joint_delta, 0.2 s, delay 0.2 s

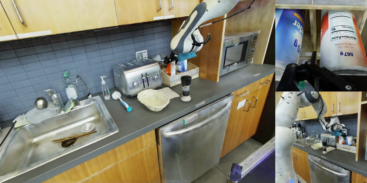R joints 1 26 -3 -113 10 174 -11, 751 -35 151, 57 -2 -82, 2 100 0, 87. Camera -36 613 435, 83 -37 -42, -46 -88 -14

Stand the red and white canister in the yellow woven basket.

R501496499494500502501499
